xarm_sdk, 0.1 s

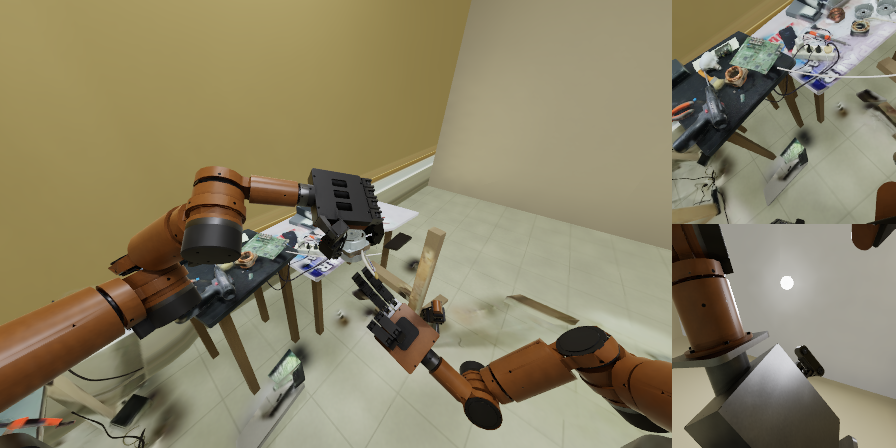R 426 -171 228, -36 0 93, -15 -99 -5, 150, tips -94 -45 167, -184 -206 116, -160 -231 112, -37 -90 42, -19 -109 35. L 529 -28 325, 22 20 -96, 76 -64 4, 58, tips -92 68 154, -121 145 149, -87 153 150, -36 90 44, -18 109 35. Base. Camera 91 -1 657, 85 0 -53, 0 -100 0
right.set_servo_cartesian([426.4, -171.5, 227.6, -3.3, 20.9, 170.4])
right.set_gripper_position(850)
right.move_thumb(-93.6, -45.3, 167.2)
right.move_index(-183.7, -206.5, 115.5)
right.move_middle(-160.3, -230.9, 111.8)
right.move_ring(-37.3, -90.3, 42.2)
right.move_little(-18.9, -109.0, 35.3)
left.set_servo_cartesian([528.9, -28.4, 324.6, 177.7, -17.0, 50.6])
left.set_gripper_position(329)
left.move_thumb(-91.8, 68.2, 153.7)
left.move_index(-120.9, 145.3, 148.9)
left.move_middle(-86.6, 152.7, 149.8)
left.move_ring(-36.3, 90.2, 43.6)
left.move_little(-18.3, 109.1, 35.4)
base.move(0.0, 0.0, 0.0)

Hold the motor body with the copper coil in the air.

right.set_servo_cartesian([455.7, -131.9, 223.0, -2.5, 20.2, 170.6])
right.move_thumb(-94.0, -45.7, 167.1)
right.move_index(-183.6, -206.4, 115.7)
right.move_middle(-160.2, -230.8, 111.9)
right.move_ring(-37.7, -90.6, 41.7)
right.move_little(-18.9, -109.1, 35.1)
left.set_servo_cartesian([528.8, -28.2, 324.6, 177.7, -17.1, 50.7])
left.set_gripper_position(315)
left.move_thumb(-91.6, 68.4, 153.5)
left.move_index(-121.0, 145.6, 149.3)
left.move_middle(-86.8, 153.0, 149.8)
left.move_ring(-36.3, 90.2, 43.7)
left.move_little(-18.3, 109.1, 35.3)
base.move(0.0, 0.0, -0.2)
